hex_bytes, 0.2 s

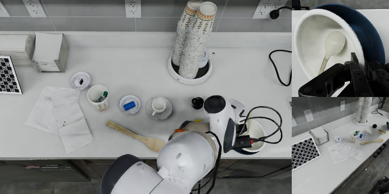R 380 1006 335, 46 89 -1, -89 46 0, 12. Camera 1075, 1 89 46, 100 -1 0

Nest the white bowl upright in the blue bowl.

800800800800800800DB5
